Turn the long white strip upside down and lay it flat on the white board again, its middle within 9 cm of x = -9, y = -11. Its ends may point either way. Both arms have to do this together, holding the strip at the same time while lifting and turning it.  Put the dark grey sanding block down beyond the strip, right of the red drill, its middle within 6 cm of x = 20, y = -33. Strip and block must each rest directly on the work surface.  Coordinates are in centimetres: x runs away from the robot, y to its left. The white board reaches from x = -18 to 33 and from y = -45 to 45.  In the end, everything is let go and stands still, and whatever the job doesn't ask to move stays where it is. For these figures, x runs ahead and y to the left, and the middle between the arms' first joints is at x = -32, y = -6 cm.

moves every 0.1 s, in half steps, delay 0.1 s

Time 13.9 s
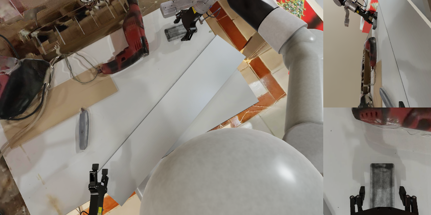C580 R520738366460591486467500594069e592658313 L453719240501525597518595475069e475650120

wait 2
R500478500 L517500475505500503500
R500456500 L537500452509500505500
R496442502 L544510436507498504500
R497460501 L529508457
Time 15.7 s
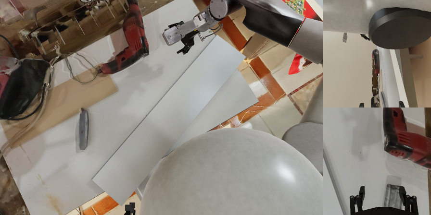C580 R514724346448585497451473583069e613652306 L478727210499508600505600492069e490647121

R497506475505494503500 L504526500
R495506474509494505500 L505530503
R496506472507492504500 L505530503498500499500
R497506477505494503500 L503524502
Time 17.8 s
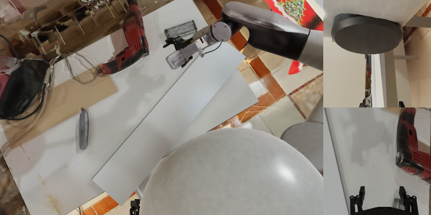C580 R511727337442582501447462576069e618651302 L480738211499510600507599490069e488657123

R507548485 L500498519
R514522469 L500498519503502502494
R522508457 L501498524503502502494
R533510445 L500498531505504503493
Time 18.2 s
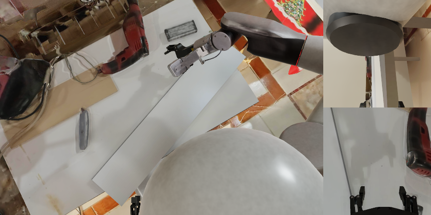C580 R514733331442582500447462576069e620652301 L480738215501508600506600492065e488659124

R535506447 L500498531505504503500
R538508439 L499500528505504503495
R538506439 L499500528505504503500
R538506439 L499500528505504503495
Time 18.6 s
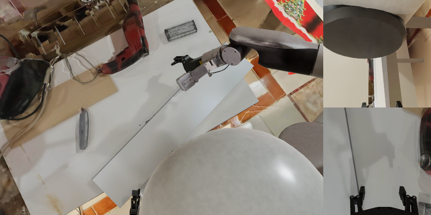C580 R520733321442581501447461576069e627647296 L480738221504504600503600496059e487663125

R537506440 L501500529
R524506461 L501500517e486510503
R521506466 L501498517503502502500e485510502
R522504464 L501500517503504502500
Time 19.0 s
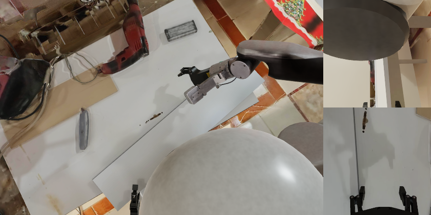C580 R525733313442581501447461576069e631643292 L481738225505503600502600497056e486665126

R524506461 L498500518
R517506473 L497498512502502501500
R514504478 L500498512503502502493
R514504478 L500498512503502502493
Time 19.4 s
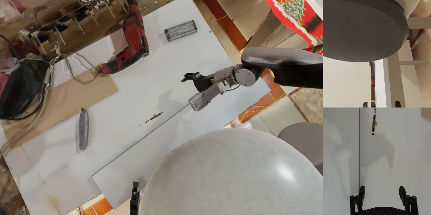C580 R528733308442581501447461576069e634641290 L481738227507501600501600499052e485667127

R515506476 L497498512
R514506478 L498498511
R511506479 L498498511
R511506479 L498496511
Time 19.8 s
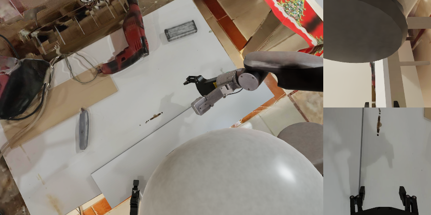C580 R529733305442581501447461576069e635639288 L481739228507501600501600499049e484668128

R511504479 L498496511503500502500
R512506481 L498496511
R508506486 L498498508
R506506490 L499498506
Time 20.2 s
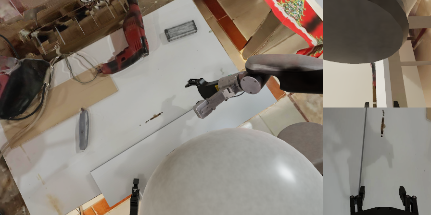C580 R530733303442581501447461576069e635638288 L481738229507500600500600500049e484668128

R505506491 L500498504
R505506491 L498498503
R505506491 L498498503
R505506491 L498498503
R505506491 L498498503
R504504493 L498498503
hold
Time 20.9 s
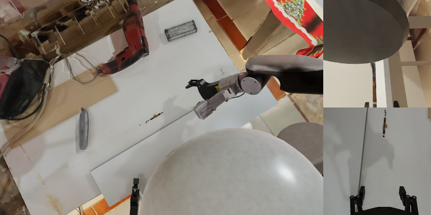C580 R531734302443582500447462576069e636638287 L481738229507500600500600500049e485668128

hold
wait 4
R504476509510502513500
R507454519519506526500
R519456519524508526500
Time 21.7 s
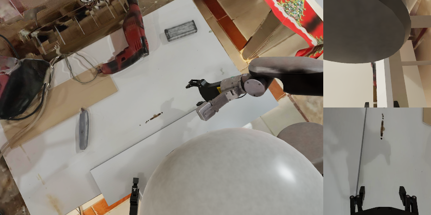C580 R531729303435575506452453574069e637634284 L481738230507500600500600500049e485668128

R523462509526508526500
R523476489529504522500
R524488472531500519500
R525492464529498518500
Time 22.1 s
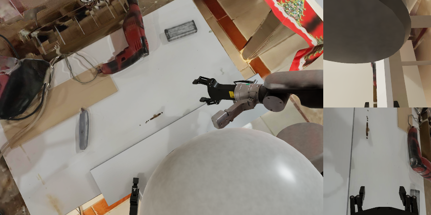C580 R535722302423559523464429561069e640626279 L481738230507500600500600500049e485668128

R526494465529498518500
R525494466529500518500
R524496465529500518500
R523496458531498519500
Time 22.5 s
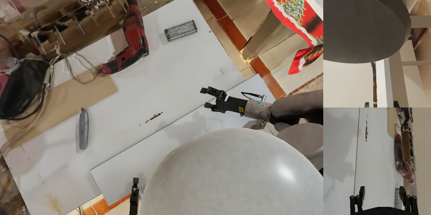C580 R539720296415541534475413542069e639627280 L481738230507500600500600500049e485668128

R526496450531498519500
R524500437523498516500
R522502429516498512500
R521502431515498509500
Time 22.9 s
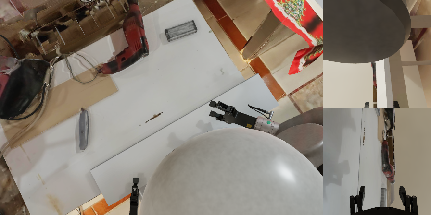C580 R545718283411522540487404523069e637638284 L481738230507500600500600500049e485668128

R521502431514498508500
R519502427512498507500
R520500425509500508500
R510500452504500505500
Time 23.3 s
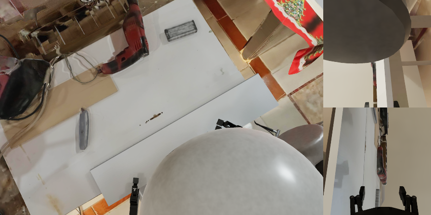C580 R549718270410514542492401514069e636646284 L481738230507500600500600500049e485668128

R510506452505498503500e503536480
R517504442512498507500e519538450
R522508426509500508500
R519536439507502504500
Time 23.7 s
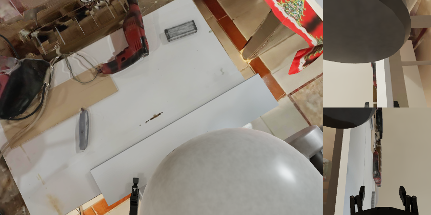C580 R551719260409507541496400508069e637655278 L481738230507500600500600500049e485668128

R510556457505502503500
R500552474
R496528488
R493522496503500502500
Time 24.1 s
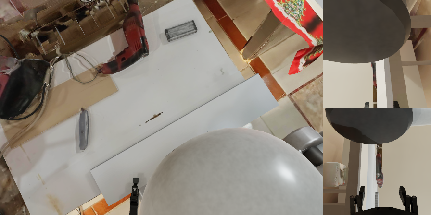C580 R552728254409506542497400506069e639662266 L481738230507500600500600500049e485668128

R493526500e501518468
R492524502e500516465
R498522499503502502500
R497516498
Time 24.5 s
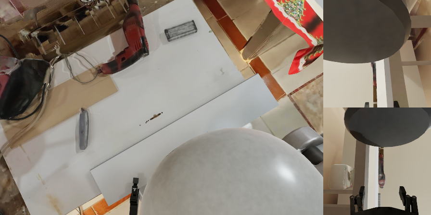C580 R551734253409505542497400504069e639665262 L481738230507500600500600500049e485668128

R494512501
R495510504
R495510504e502504473
R495510504e504504467
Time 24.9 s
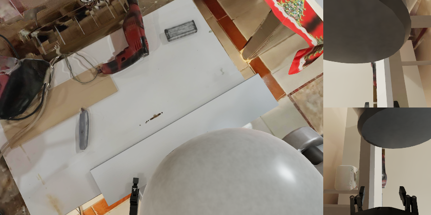C580 R550736253409503542498400504069e639668259 L481738230507500600500600500049e485668128

R502510501
R500504500
hold
hold
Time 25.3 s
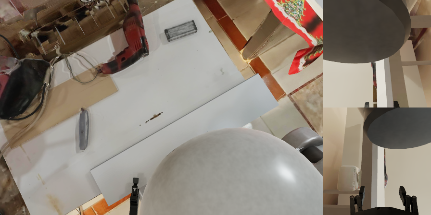C580 R550738253410504542498400504069e639668256 L481738230507500600500600500049e485668128

hold
R482500515503500502487
R470500526505500503487
R467498531505500503491
R480496518
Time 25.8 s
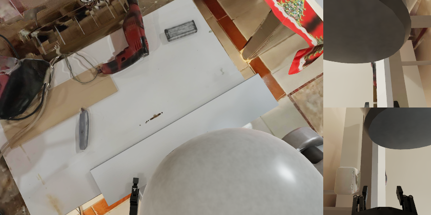C580 R546738256409503542498400502057e638669256 L481738230507500600500600500049e485668128

R483496516501502503485e501502484 L500500500500500500493
R483498516501502503485e503502480 L500500500500500500493
R486500515502502501491 L500500500500500500495
R488500509
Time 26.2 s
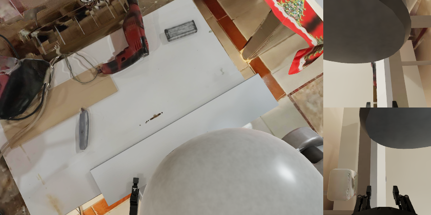C580 R543738259410502543499400501043e638670255 L481738230507500600500600500043e485668128

R487498510
R488496512
R488496512503500502500e499504486
R488498512e501504484
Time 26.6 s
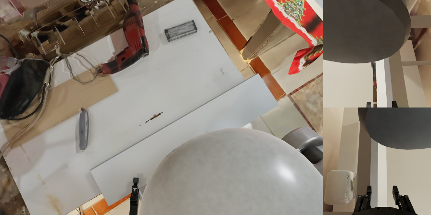C580 R541738261409500542500400500043e638670255 L481738230507500600500600500042e485668128

R496502507500502500460 L500500500500500500460
R499500502500500500460 L500500500500500500460
R500500500500500500471 L500500500500500500471
R500496500501500503485 L500500500500500500485
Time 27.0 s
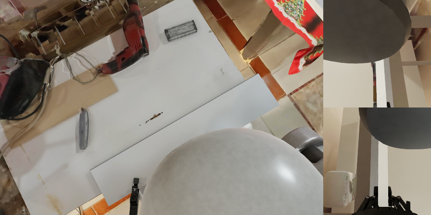C580 R540738262410501543499400500017e638671253 L481738230507500600500600500016e485668128

R500496500501500503484 L500500500500500500485
R500496500502500501484 L500500500500500500485
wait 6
R499476502 L499478502
R498454503497500501490 L499456502498500499490
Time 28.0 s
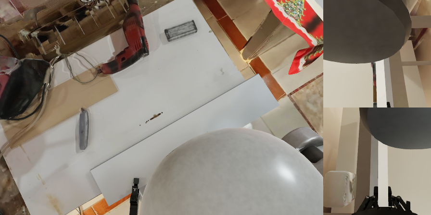C580 R540737262410501543499400500017e639668255 L481737230507500600500600500016e484666127

R481432531489500495490 L484434530490500494490
R467422557482500491490 L467424557483502490490
R462430566487498494490 L465432565490502494490
R464454562492498498490 L468454560493500496490
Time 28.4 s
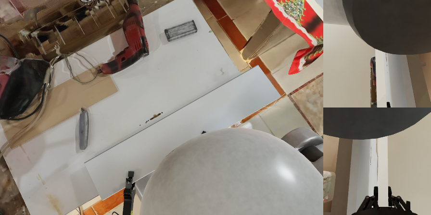C580 R535725271410511543493401511017e641659264 L476725239508510599506599489016e483660124

R464466562494500499490 L468466560493500496490
R474472543 L477472542e477510503
R474474543496498500490 L477474542498502499490e474514505
R468478556489500495490 L472480553491502495490
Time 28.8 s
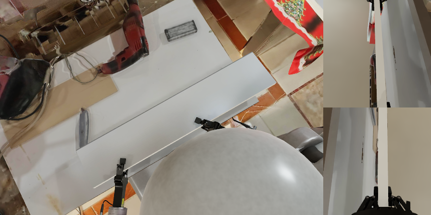C580 R530722279411517542490402517017e641653271 L471722247508517598510598483016e480661124

R461466568492500498490 L464466567493500496490
R473472544 L476472544
R473472544495498497490 L476474544495500497490
R467476555487498494490 L469478554488500493490
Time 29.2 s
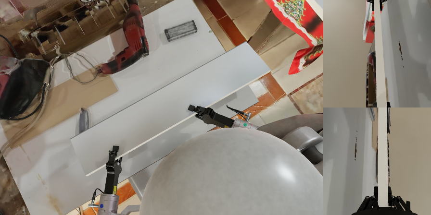C580 R525719289412524540485404526017e640649277 L466720257509524597515596475016e476666127

R458464568490498496490 L461462568491502495490
R472472546 L474472545495502497490
R472468546493500496490 L474470545494500499490
R468472556484500492490 L471474555485500493490
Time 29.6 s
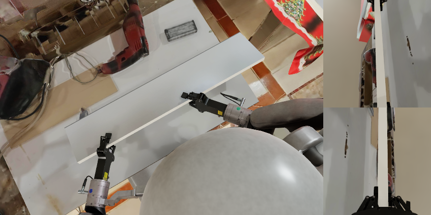C580 R519716300414535537479409537017e638644281 L460716268511534593521591464016e470675133

R459458566487498494490 L463460569486500492490
R470468545494498499490 L473468547495500497490
R471464543489500495490 L473466544491500495490
R467468550477500488490 L470470552477500488490
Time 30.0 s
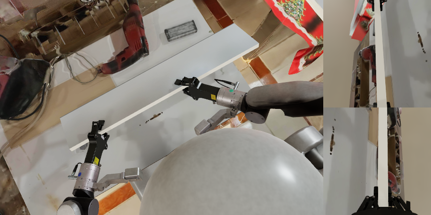C580 R514713309417546532472417549017e637642284 L455713277515546587528583451016e461683143

R467458550487498494490 L470458552487500494490
R470458545485498493490 L473458547486500492490
R473466540473500486490 L477468542474500484490
R477456533472500488490e486560501 L479456534475500487490
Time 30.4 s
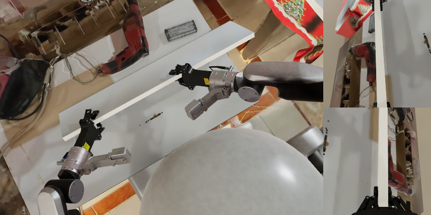C580 R510709316422559523464429561017e636646285 L451710283520559579535571438016e450688155

R484454518471500489490e481554507 L487456520475500487490
R489464510471500487490 L494464510474500484490e413474562
R489464510471500487490 L494464510474498484490e409460557
R495468497469498486490 L498470496472498488490
